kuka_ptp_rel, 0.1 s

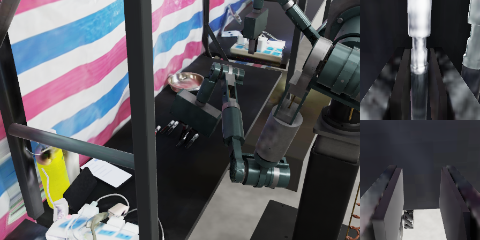R joints -70 68 97 -112 25 132 4, 427 -418 138, 1 1 -100, -1 -100 -1, 20. L joints -104 -97 150 -94 8 97 31, 463 109 16, 33 0 -94, -94 0 -33, 10. Camera -53 1131 816, 39 -75 -54, -88 -47 1

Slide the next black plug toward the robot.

R: GRIP(20.2)
L: PTP_REL {A1 0.02, A2 0.04, A3 0.01, A4 -0.07, A5 0.04, A6 -0.02, A7 0.03}
L: GRIP(24.8)
